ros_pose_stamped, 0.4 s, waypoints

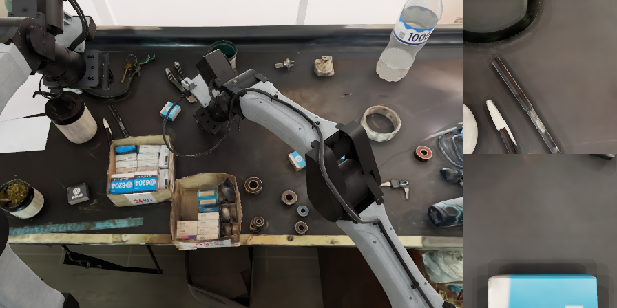R 487 87 17, 32 39 -86, 77 -64 0, 46. L 461 307 201, 51 0 -86, -1 -100 0, 66. Camera -3 0 708, 49 3 -87, 2 -100 -3
right_pose: {position: {x: 0.4868, y: 0.0874, z: 0.0166}, orientation: {x: -0.874, y: -0.410, z: -0.238, w: 0.111}}
right_gripper: {position: 0.0457}
left_pose: {position: {x: 0.4610, y: 0.3068, z: 0.2010}, orientation: {x: -0.964, y: 0.003, z: -0.267, w: 0.002}}
left_gripper: {position: 0.0665}

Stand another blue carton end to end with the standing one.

right_pose: {position: {x: 0.4860, y: 0.0862, z: 0.0157}, orientation: {x: -0.874, y: -0.410, z: -0.235, w: 0.111}}
right_gripper: {position: 0.0331}
left_pose: {position: {x: 0.4610, y: 0.3068, z: 0.2010}, orientation: {x: -0.964, y: 0.003, z: -0.266, w: 0.002}}
left_gripper: {position: 0.0666}
